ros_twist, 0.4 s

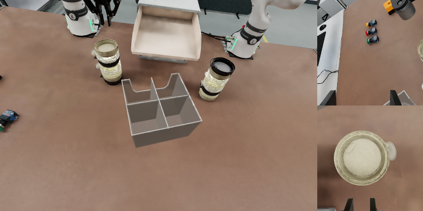R 335 -228 258, 1 0 -100, 2 -100 0, 24. L 491 -37 430, 33 -71 -63, -84 8 -53, 70. Camera 932 5 567, -59 2 -81, -9 99 9

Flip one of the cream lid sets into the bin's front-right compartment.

right_twist: {linear: {x: 0.000, y: 0.000, z: 0.000}, angular: {x: 0.00, y: 0.00, z: 0.00}}
right_gripper: {position: 0.024}
left_twist: {linear: {x: 0.028, y: -0.152, z: -0.001}, angular: {x: 0.46, y: -1.08, z: -0.62}}
left_gripper: {position: 0.069}
